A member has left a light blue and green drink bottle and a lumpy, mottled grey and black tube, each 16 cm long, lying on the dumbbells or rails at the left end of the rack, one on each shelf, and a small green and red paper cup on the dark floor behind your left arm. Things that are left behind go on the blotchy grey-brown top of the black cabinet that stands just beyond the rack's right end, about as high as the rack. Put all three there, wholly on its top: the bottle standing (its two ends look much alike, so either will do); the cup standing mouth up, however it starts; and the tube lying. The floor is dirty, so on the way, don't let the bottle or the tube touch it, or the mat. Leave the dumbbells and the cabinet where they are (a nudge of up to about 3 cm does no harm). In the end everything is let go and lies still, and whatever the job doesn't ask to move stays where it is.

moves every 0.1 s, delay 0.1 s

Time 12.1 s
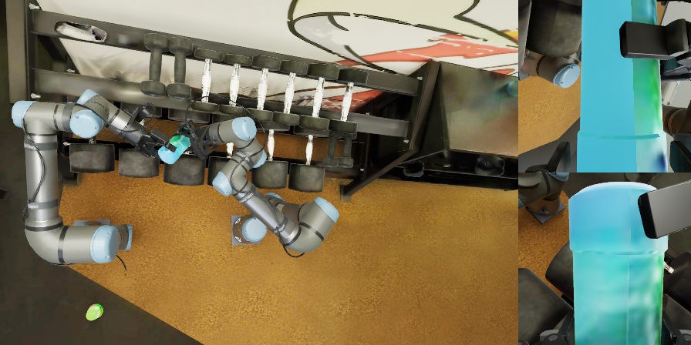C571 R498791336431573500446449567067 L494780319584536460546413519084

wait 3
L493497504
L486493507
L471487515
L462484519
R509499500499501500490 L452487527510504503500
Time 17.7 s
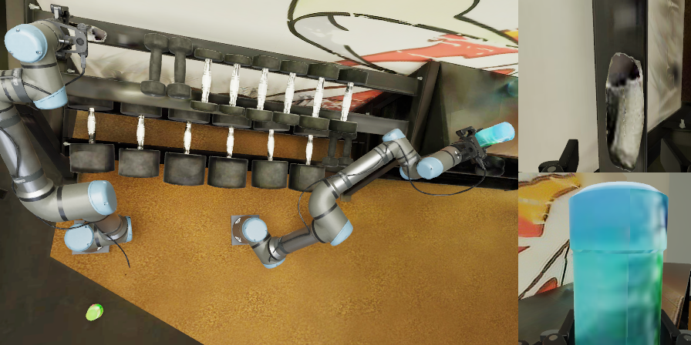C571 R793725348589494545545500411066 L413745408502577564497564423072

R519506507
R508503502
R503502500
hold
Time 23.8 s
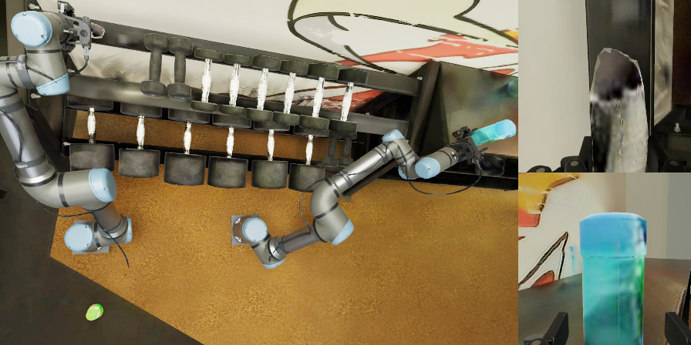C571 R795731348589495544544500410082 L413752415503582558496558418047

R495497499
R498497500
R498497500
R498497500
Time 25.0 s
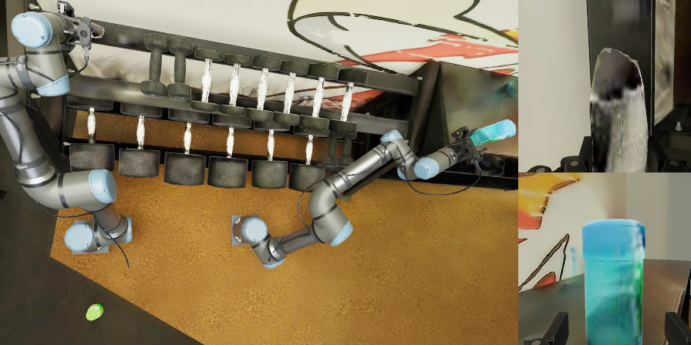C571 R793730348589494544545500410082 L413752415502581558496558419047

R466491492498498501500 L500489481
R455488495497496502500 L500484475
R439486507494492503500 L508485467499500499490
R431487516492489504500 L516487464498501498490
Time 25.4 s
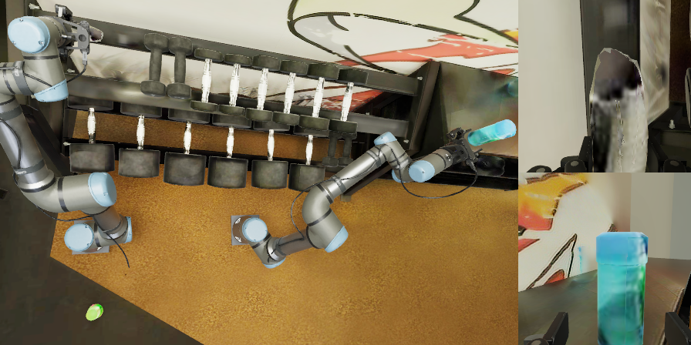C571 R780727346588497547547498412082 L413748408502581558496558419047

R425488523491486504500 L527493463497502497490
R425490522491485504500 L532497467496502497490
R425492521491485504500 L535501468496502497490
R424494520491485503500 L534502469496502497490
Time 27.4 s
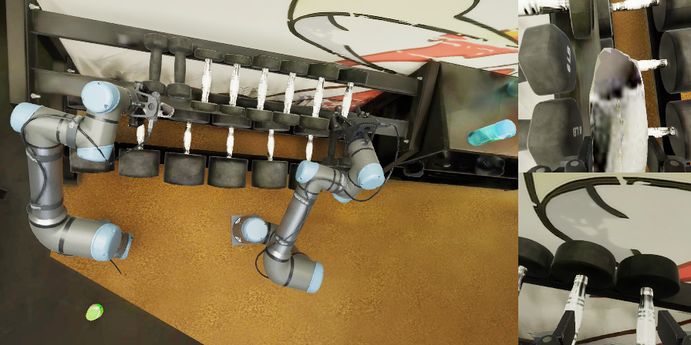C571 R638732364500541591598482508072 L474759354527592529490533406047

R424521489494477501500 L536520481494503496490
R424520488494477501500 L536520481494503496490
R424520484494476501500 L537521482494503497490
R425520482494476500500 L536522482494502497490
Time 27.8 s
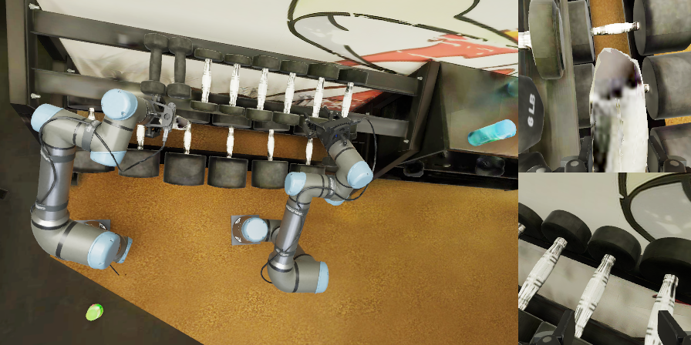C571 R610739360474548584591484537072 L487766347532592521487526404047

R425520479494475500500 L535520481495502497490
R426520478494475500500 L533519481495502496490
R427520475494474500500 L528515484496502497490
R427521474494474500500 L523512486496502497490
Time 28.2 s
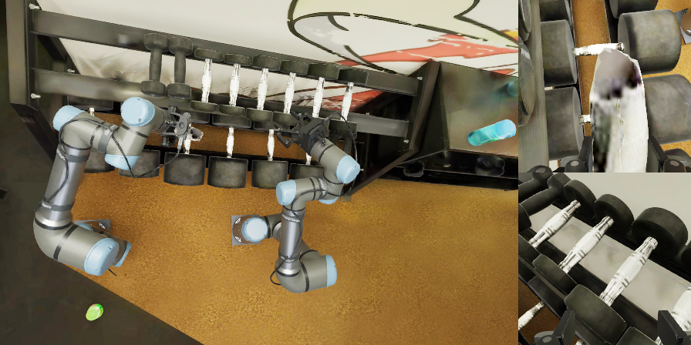C571 R583746352449553568575488565072 L500774340536592514485520403047

R429522472495474500500 L515508491497501498490
R429522472494474500500 L511508494
R432523471494476500500 L505503497
R435523472494477500500 L503501498
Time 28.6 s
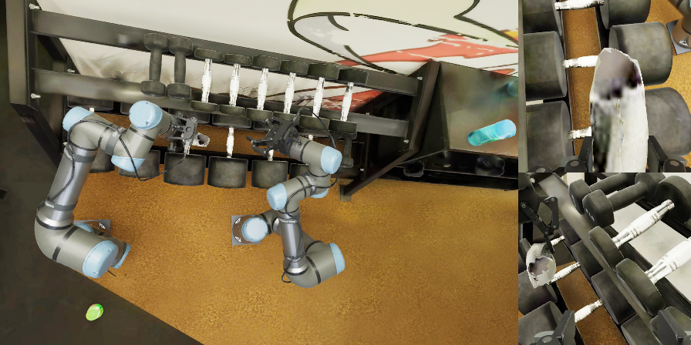C571 R556754342431557544549493587072 L505777337538592510484517403047

R446521477495481500500
R455517480496483499500
R470512487497489499500
R478510490498492499500
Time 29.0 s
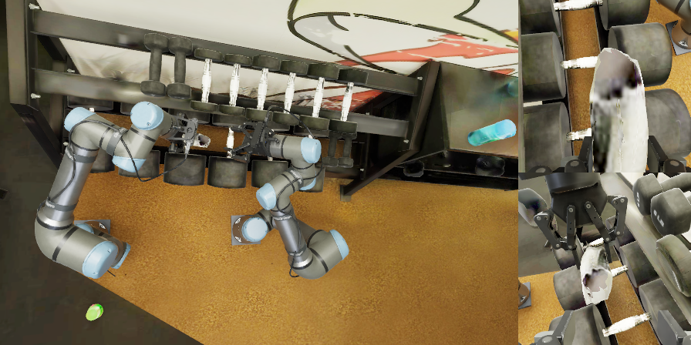C571 R537760333423559523527498596072 L506778337538592510484517403047

R490506496499497500500
R495503499
hold
hold
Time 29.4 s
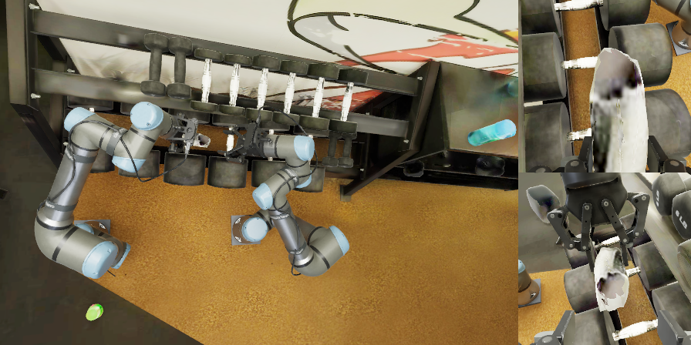C571 R534762331422560519523499597072 L506777337538592510484517403047

hold
R493504502
R487509502
R476517504
R472521505
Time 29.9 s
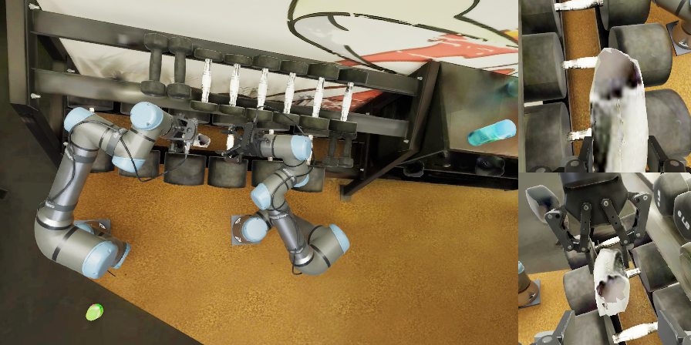C571 R531764332422560519523499597072 L506777337538592510484517403047

R468523506
R469523507
R474520506
R480516505
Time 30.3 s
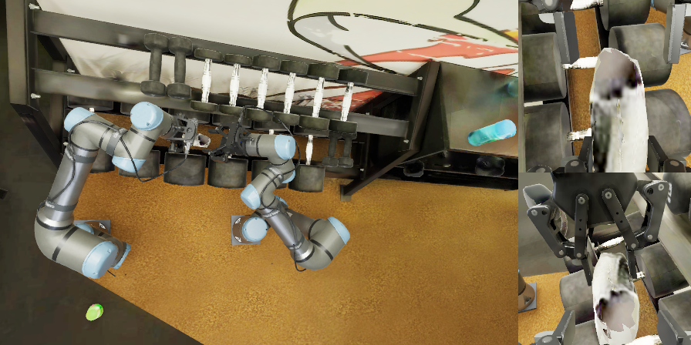C571 R520772334422560519523499597072 L506777337539592510484517403047

R485512504
R486511503
R491507502
R496504501
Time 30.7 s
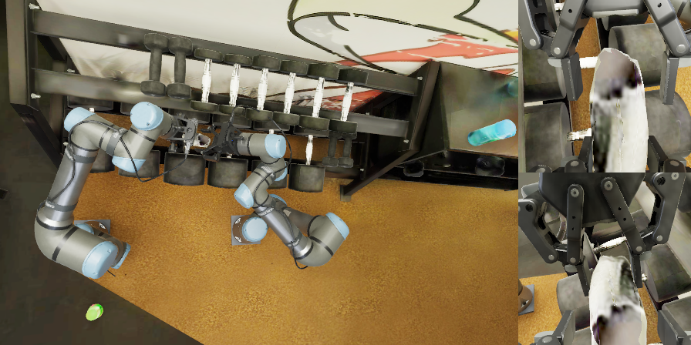C571 R514776335422560519523499597072 L506777337539592510484517403047

R499502501500500500460
R499501500500500500460
R500501500500500500460
R500501500500500500460
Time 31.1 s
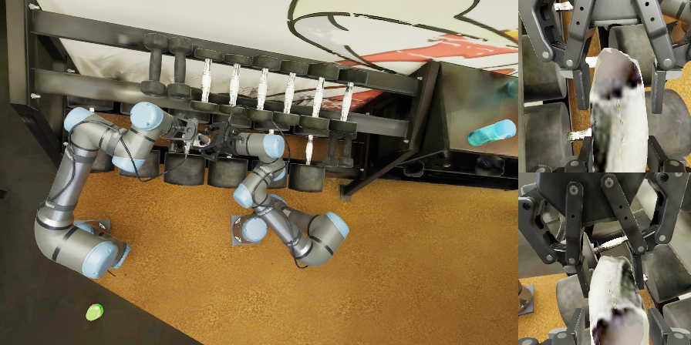C571 R514777335422560519523499597053 L506777337538592510484517403047

R499501499500499500460
R499501499500499500460
R499501499500500500460
R500501499
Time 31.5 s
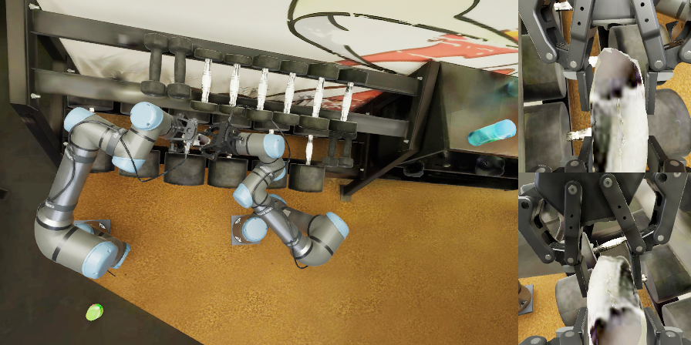C571 R514777336422560519523499597049 L506777337538592510484517403047

R499501499
R500501499
R499501499
R500501499
R499501499
R499501499
R499501499
R500501499 L500500501500500500525
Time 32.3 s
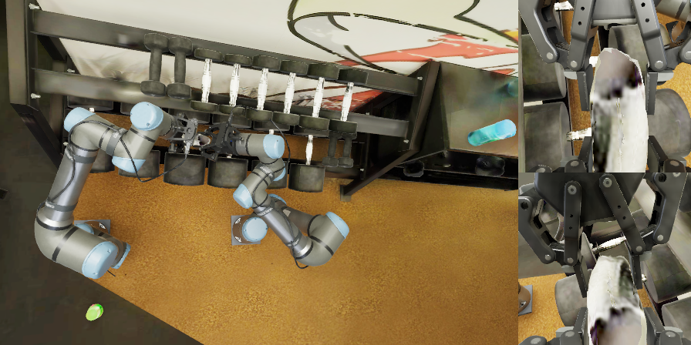C571 R514777335422560519523499597049 L506777337538592510484517403047

R500501499 L500500501500500500525
R499501499 L500500501500500500525
R500500500 L500500501500500500518
L500500501500500500506
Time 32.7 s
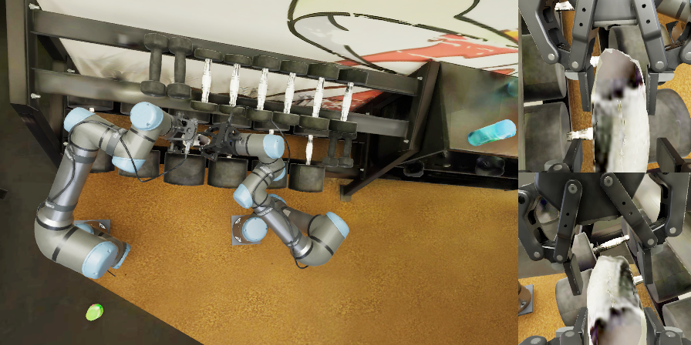C571 R514777335422560519523499597049 L506777337538592510484517403069

hold
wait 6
L497492499
L493484498
L485468496
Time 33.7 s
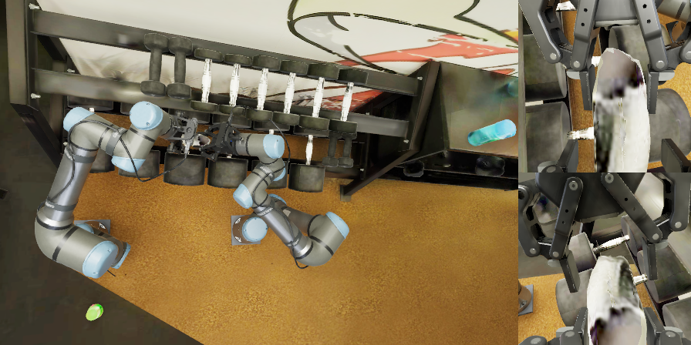C571 R514777335422560519523499597049 L505776337538592510484517403072

L480459495
R509500498499500500490 L458469490492493499500
R518500496498501499490 L439487486484487499500
R535493494497504500490 L425507481478480499500
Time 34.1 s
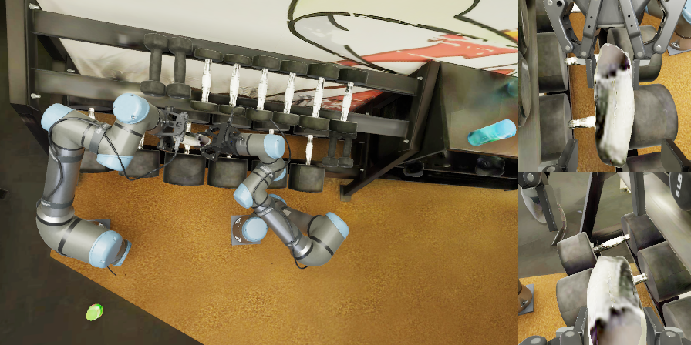C571 R515777335422560519523500597049 L494764334538592507489512401072

R545486493496506501490 L428513478477479498500
R556470494498510503490 L430522475477476498512
R560460495499512504490 L431524475476476497512
R562451500502516506490 L433528474477476498511
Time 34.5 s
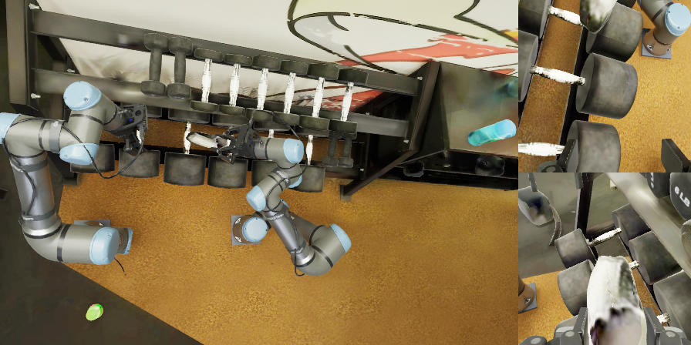C571 R532770333423559523532504595049 L468770326541591491517482403078

R562451505503518506490 L434529473476476497500
R562453513504521505490 L435530471477476498500
R563456518504523504490 L435531470476476497500
R565461524505525503490 L437531468477476497500
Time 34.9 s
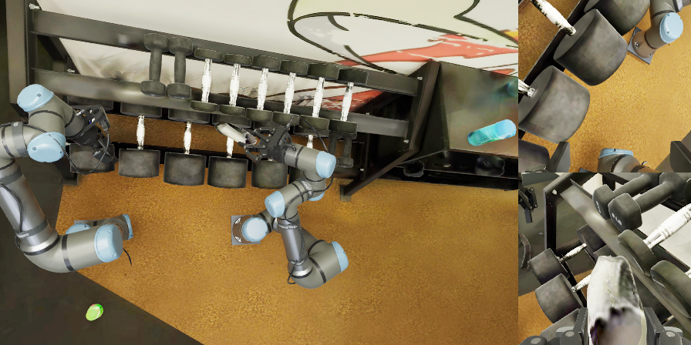C571 R555752336427553543553503585049 L443780317549584478543454422084

R566465527505526502490 L439532466476475496500
R568471529504526500490 L441532463477475496500
R570474529504527500490 L442532462476475495500
R572480527503527499490 L444532459477474495500
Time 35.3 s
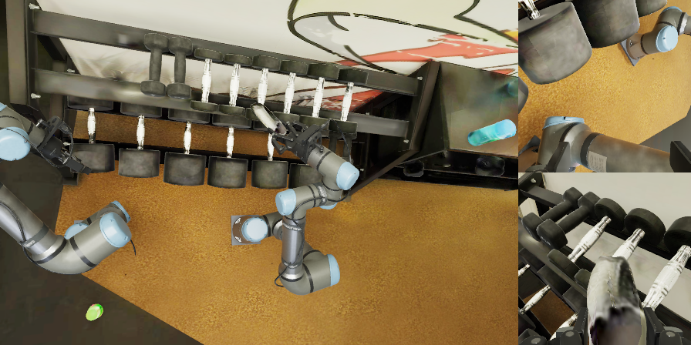C571 R580740346445548568577500563049 L420792304562573471560433456084

R574482525503527499490 L446533458477474495500
R575486523502526498490 L449534454478474494500
R577488521502526498490 L451534453478474493500
R577490518502525499490 L455535450478473493500
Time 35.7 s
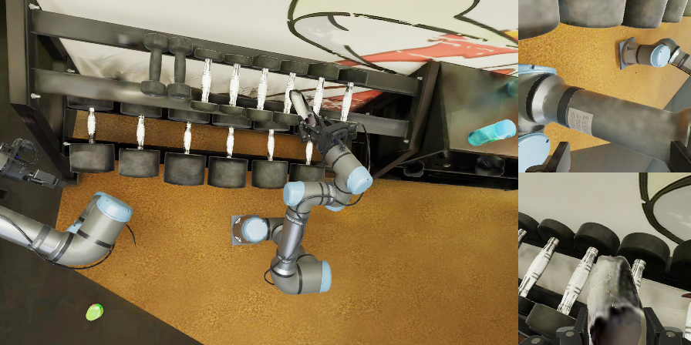C571 R607734355472547584594496534049 L401804288576560475562421498084

R578490516502525499490 L457536448479473494500
R578490515501524499490 L462537445480473494500
R578490513501524499490 L465537444481473494500
R579491511502523499490 L471538442481473494500
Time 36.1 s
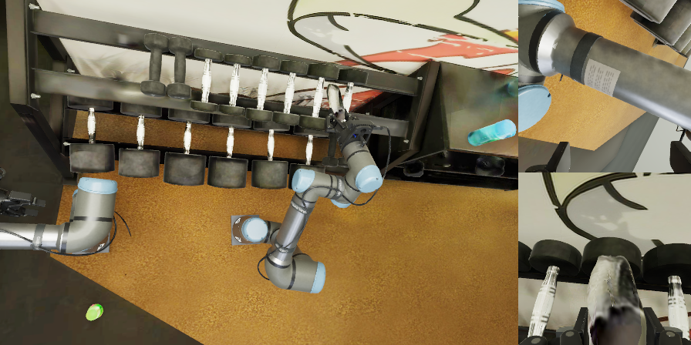C571 R636730361500545589600494503049 L385817269587548489549422539084

R579491509502522499490 L474539440482473495500
R579492508502521499490 L480541439482474496500
R579492507502520499490 L484541438483474496500
R579494505503520499490 L490542437483474496500
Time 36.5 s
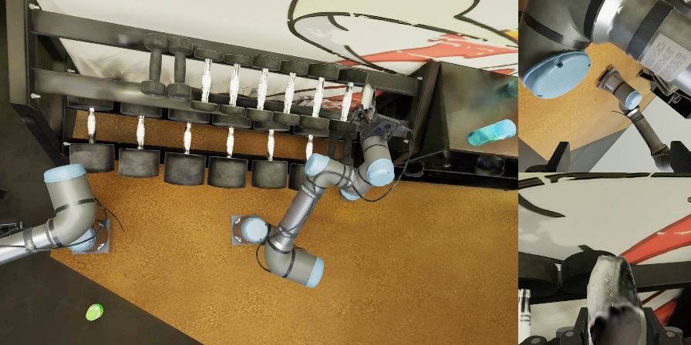C571 R665727364525543587597493475048 L376832247590543509525432569084

R579494504503519499490 L494542436484473496500
R580496502503519499490 L499544437484473497500
R579497501503518499490 L503543437484474498500
R579499500504518499490 L508544438484474498500
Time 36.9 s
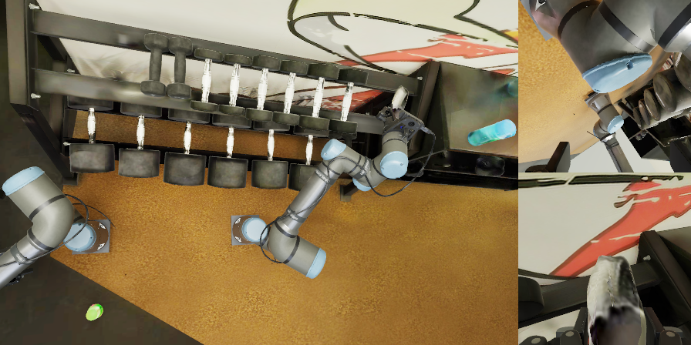C571 R694725366546540579588493452048 L374848224585543531496448585084

R579500499504517499490 L511544438485474498500
R580502497504517499490 L516544439485474498500
R580502496504516499490 L518544440485474499500
R579505495505516499490 L522544441485475499500
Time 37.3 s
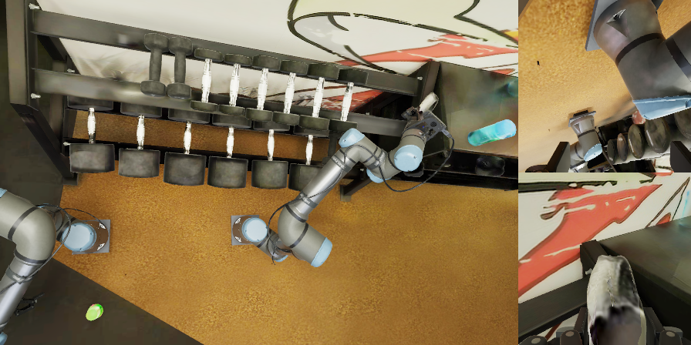C571 R723725365563535569575495434048 L378864201572550548465466587084

R578505493505515498490 L524544442486475499500
R578509493505514498490 L527544442485475499500
R578510494505513498490 L528544443485475500500
R573514503504510499490 L530544445485475500500
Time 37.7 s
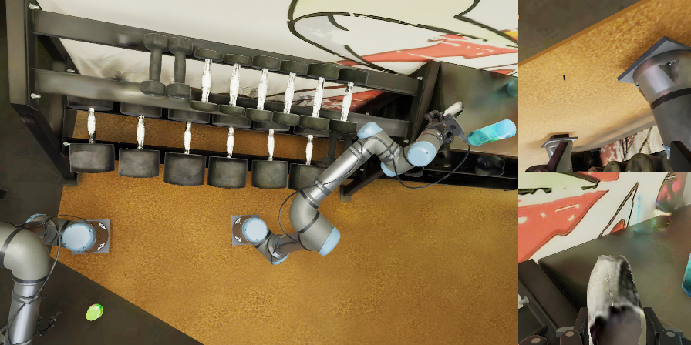C571 R752728363576530558561498421048 L387880179555559559438482577084

R569516511503508499490 L532544445485475500500
R553516519501504499490 L533542448485477500500
R542514520 L532541450486478501500
R525510516 L527534459488481501500
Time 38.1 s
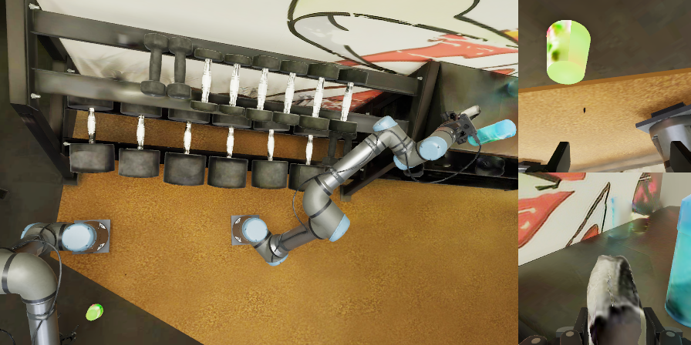C571 R775733367581527552554500416048 L399896159537571560418494557084

R518508511 L524529466490484501500
R507504505 L517519477493489500500
R503502502 L512514484495492500500
L505506492498496500500
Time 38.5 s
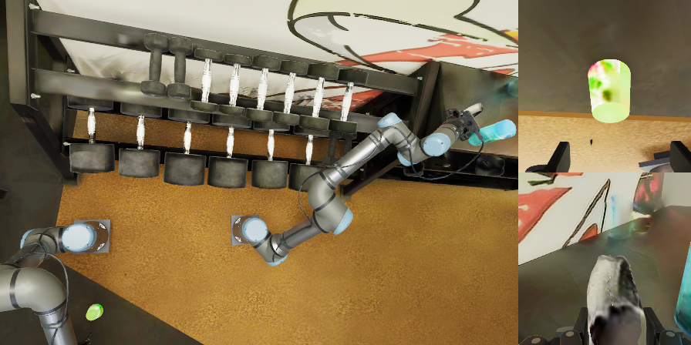C571 R781735371581527552554500416048 L407906148525578557409499541084

L502503497
R499498500
R499498500
R499498500
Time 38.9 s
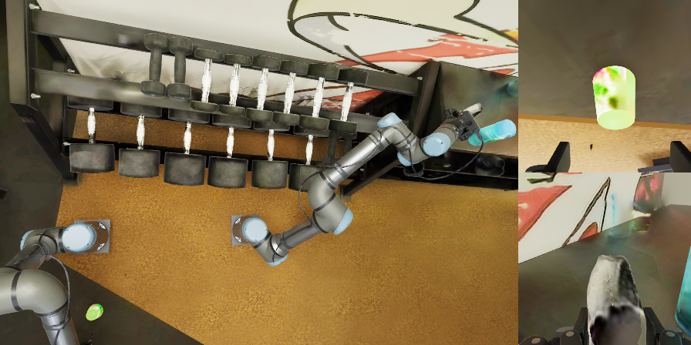C571 R781736371581527552554500416048 L408907146523579557408500538084

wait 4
R503501502 L501506504
R506504504 L502512508
R511509507 L505522514
R514514509 L507527518
R515513508 L509530521
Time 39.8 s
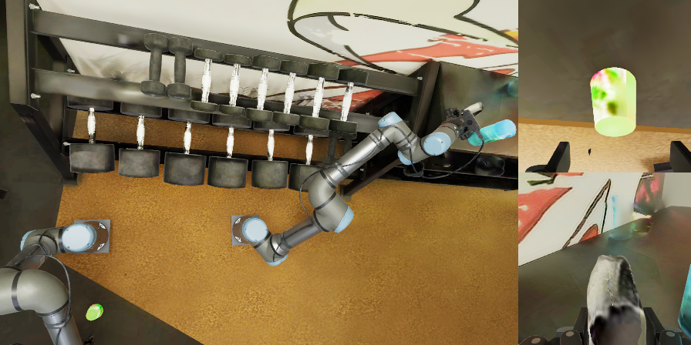C571 R783736372581527552554500416048 L408912150523579557408500538084

R514514507 L509528521
R512513506 L508523517
R511514506 L506519513
R507510504 L505514510
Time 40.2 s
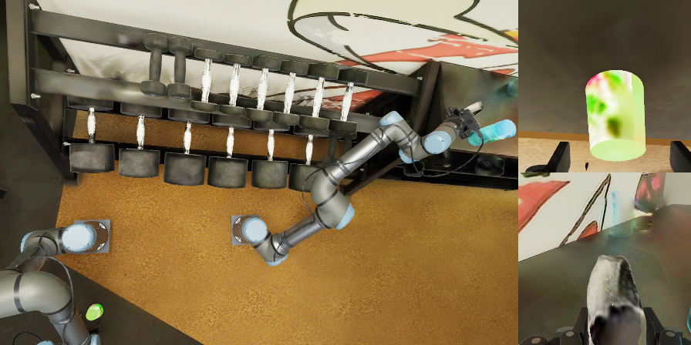C571 R787740375581527552554500416048 L411922157523579557408500538084

R505506502 L504513509
R502503500 L503508506
R502502500 L501504502
R502505500
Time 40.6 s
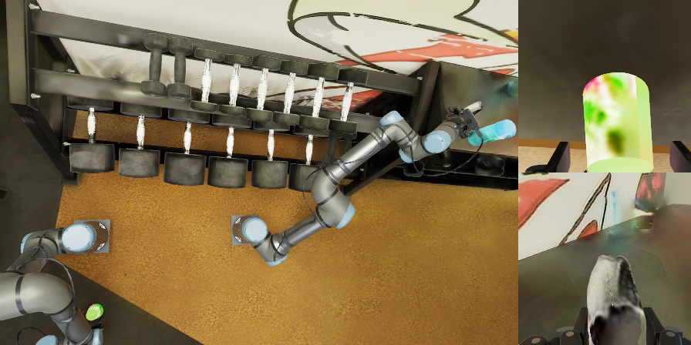C571 R788741375581527552554500416048 L412926160523579557408500538084

R502502499
R502504500
hold
hold
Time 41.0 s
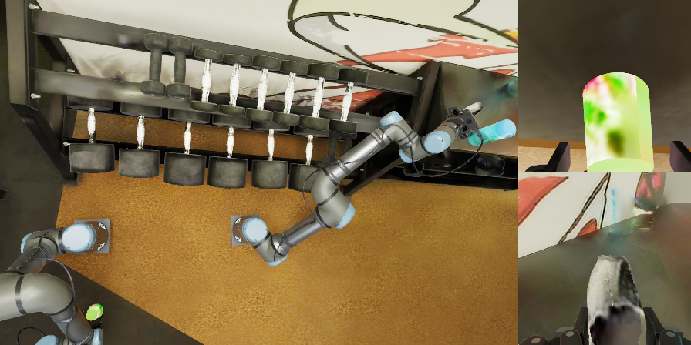C571 R788741375581527552554500416048 L413926160523579557408500538084

hold
hold
R500501501500500501520 L500499500500500499460
R500501501500500501520 L500499500500500499460
R500500500500500500520 L500500500500500500460
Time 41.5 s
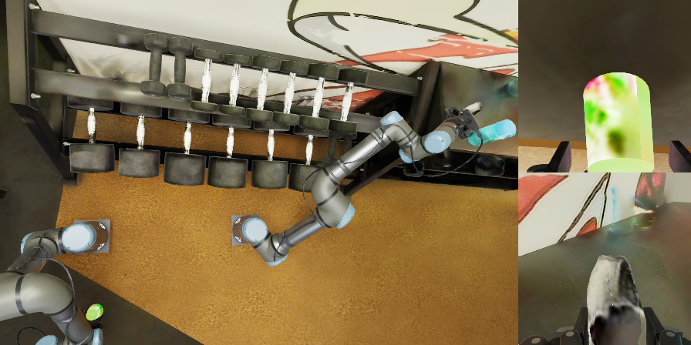C571 R788742375581527552554500416051 L413926160524579557408500538075

R500500500500500500515 L500500500500500500460
R499498499 L500500500500500500460
R499497499 L500499500500500500460
R501502501 L500499500500500500460
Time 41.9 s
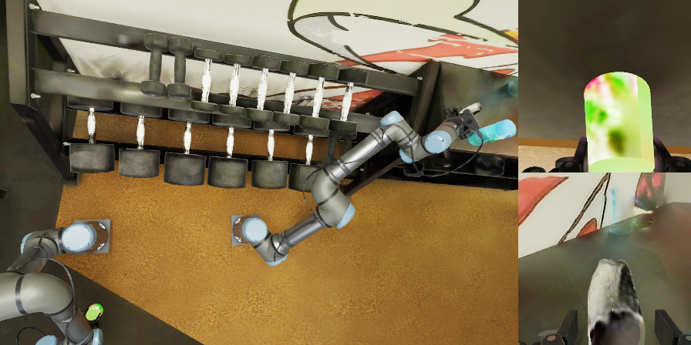C571 R788741375581527552554500416068 L413926160524579557408500538053

hold
hold
hold
hold
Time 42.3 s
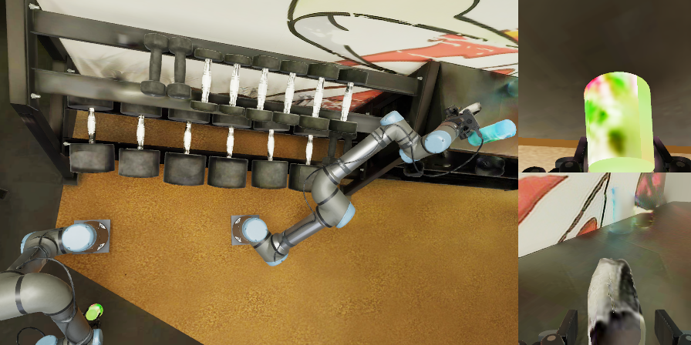C571 R788741375581528552554500416068 L413926160524579557408500538053

hold
R493499496 L499492499
R486497491 L499484497
R474491483 L498472495
R467487480 L497465494
R456489475499500501500 L510458499499498498490
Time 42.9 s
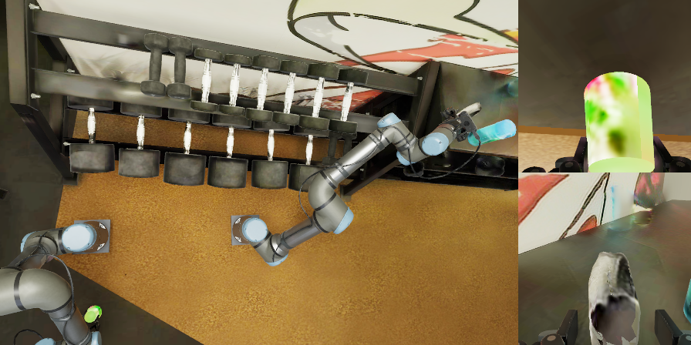C571 R783741372581528551554500416068 L412919159524579557408500539053

R449491472498500503500 L523455504499497496490
R438500469495501509500 L546460515500495494490
R433510469492503514500 L557466520500494492490
R429519469489504518500 L567473527500492491490
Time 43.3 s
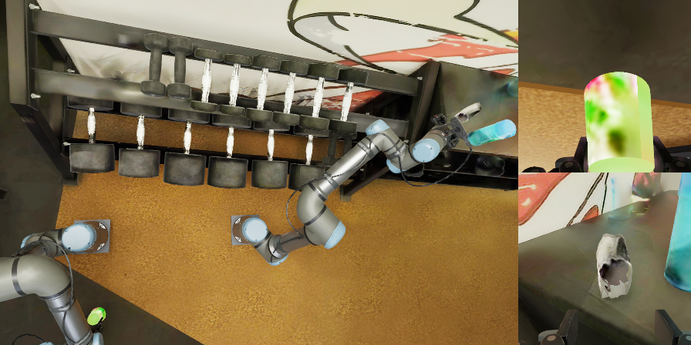C571 R764741362579536549553500415068 L422903161525578558406505534053

R430522468488504518500 L567474528500492491490
R431526468488503518500 L568474530499492491490
R431529469489503518500 L567474530499492491490
R433531469489504517516 L566473532499492490490
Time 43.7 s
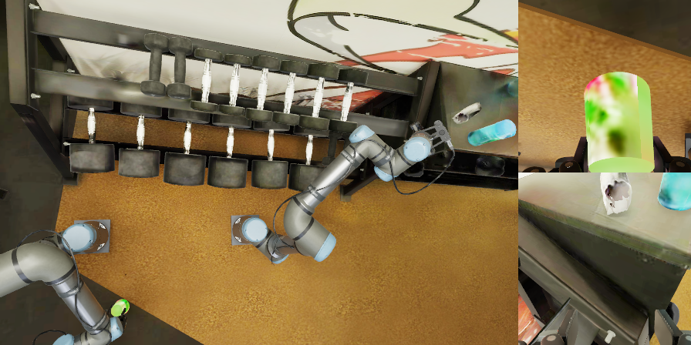C571 R738750350570561538549499413068 L447893171528575560404516525053

R433532469490504516516 L565474533499492490490
R434532469490504515516 L564473535499493490490
R434532469490503516505 L563473536499492490490
R434533470489503516500 L562472538499492490490
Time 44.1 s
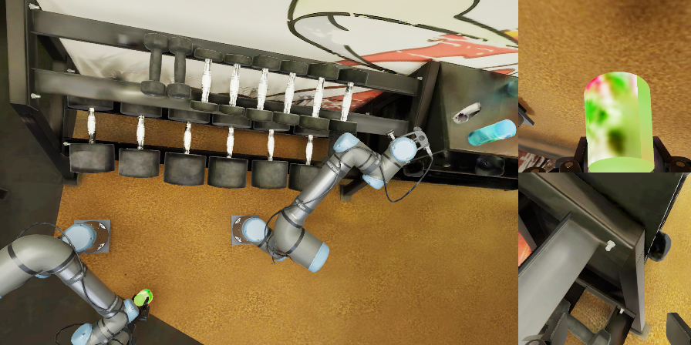C571 R714762339556579525545497411084 L471883183532572562405529515053

R433533470489503515500 L561471540498492489490
R433533470489503514500 L559469541498492489490
R433533470489503514500 L556469542499492489490
R433533472489503514500 L555468544499492489490
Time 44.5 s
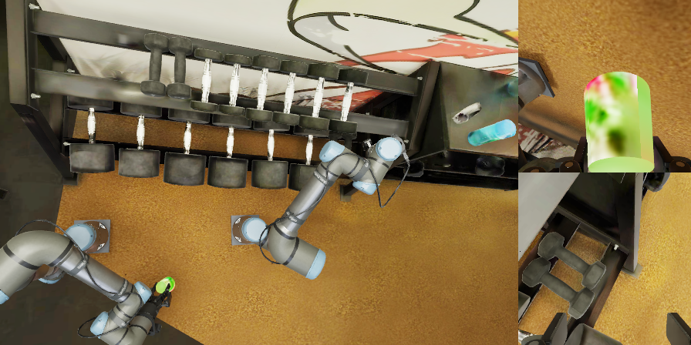C571 R690775328541591511542492410084 L493873198535569563409542504053

R432533473489503514500 L555466545498493488490
R432532474489502514500 L553465547498492488490
R431532474488502515500 L551464547498492488490
R431531474487502514500 L549464549499492488490
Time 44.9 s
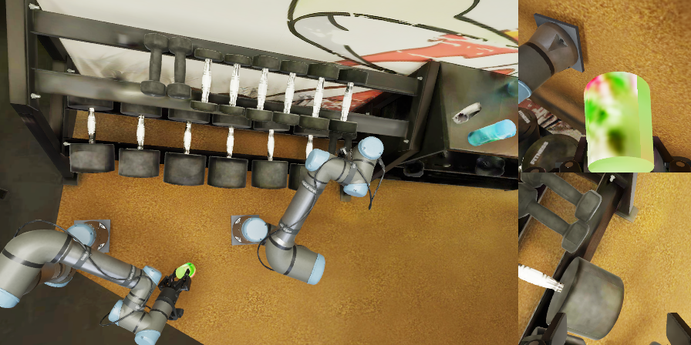C571 R665787318523597496541486410084 L513860214538565566417555494053

R431530474487503514500 L547464550499493488490
R430528474487503514500 L545464552499493488490
R430527473486504514500 L544463553498493488490
R429525473485503514500 L542463554498493488490
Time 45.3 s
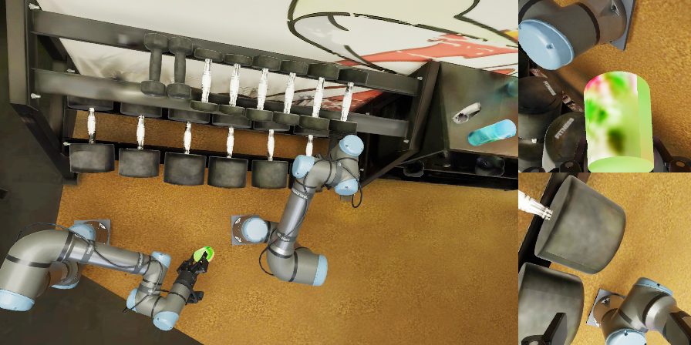C571 R639798308505598478541478411084 L530846233542560568427567486053

R429524472484503514500 L541463554498494487490
R428521472484503514500 L538465553499494487490
R428520471483504514500 L536467553499495487490
R428517471482504514500 L529472545499496489490
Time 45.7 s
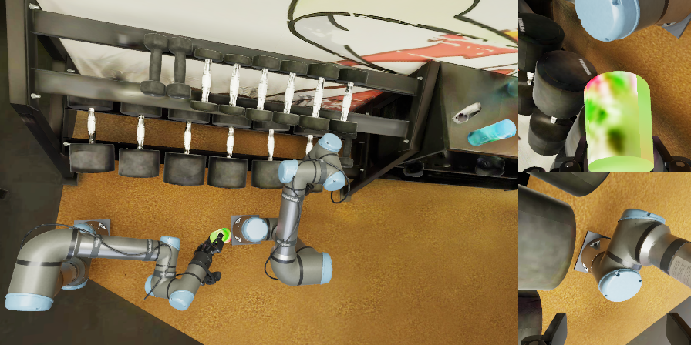C571 R613807298486590459542468415084 L545832253546554570441578479053

R428516470481504514500 L523477539499497491490
R431513471482504513500 L516485526500498494490
R433511471482504512500 L512490520500498496490
R444508476484503510500 L506496509
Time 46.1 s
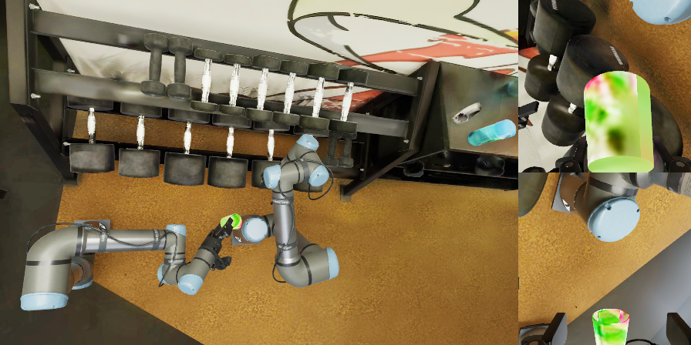C571 R587813287469574440544456422084 L553824266549549572451584476053

R452506480486502509500 L502499504
R468504486491501507500
R477502489494501505500
R490501495497501502500
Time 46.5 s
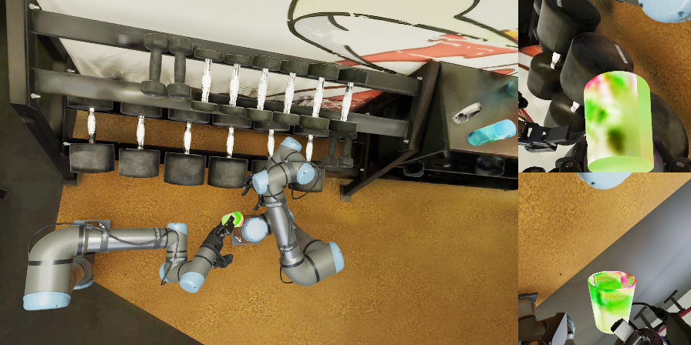C571 R571815281460560430547448429084 L554823267549549572452584476053

R495500498
hold
hold
R497505495
R494510490
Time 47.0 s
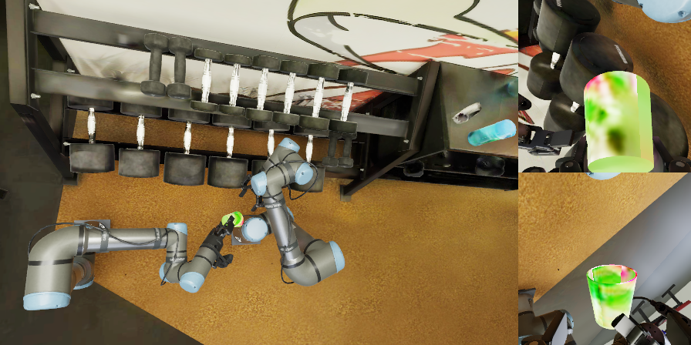C571 R569815280459558429547447429084 L554823267549549572452584476053

R490518481
R487522476
R485524472
R484523472
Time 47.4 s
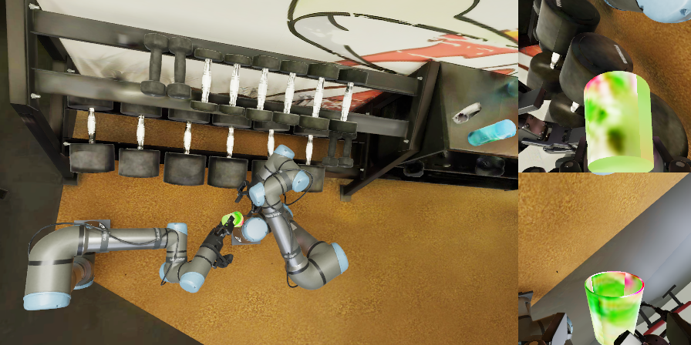C571 R565822273459558429547447429084 L554823267549549572452584476053

R487518477
R490514481
R492510486
R493510487
